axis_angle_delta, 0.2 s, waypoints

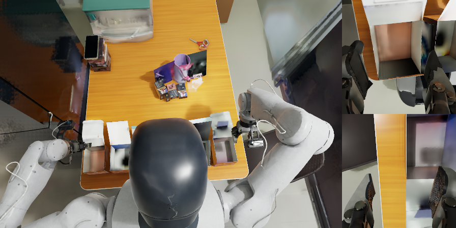R 289 -362 199, -40 -1 -92, -2 100 0, 69. L 295 399 213, 32 -16 -94, 0 -99 17, 65. Camera 11 -15 1242, 38 -1 -93, -5 -100 -1

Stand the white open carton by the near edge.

right position: 0.0 0.0 0.0; gripper: 7.0
left position: 1.1 -0.3 1.7; rotation: -0.52 -0.85 0.02 1.7; gripper: 7.0
